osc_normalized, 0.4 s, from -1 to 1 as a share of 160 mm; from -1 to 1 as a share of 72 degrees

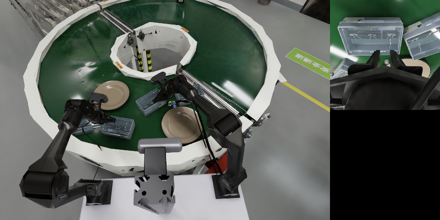R 422 -27 139, 37 27 -89, -56 83 1, 16. L 290 267 152, 30 -5 -95, 24 97 3, 16. Camera -128 -18 877, 54 -2 -84, -6 -100 -2

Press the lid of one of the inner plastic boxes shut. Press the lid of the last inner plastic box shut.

[-0.267, -0.216, 0.062, 0.037, -0.059, -0.013, -0.07, -0.051, 0.026, 0.077, -0.021, -0.120, 0.024, -0.06]
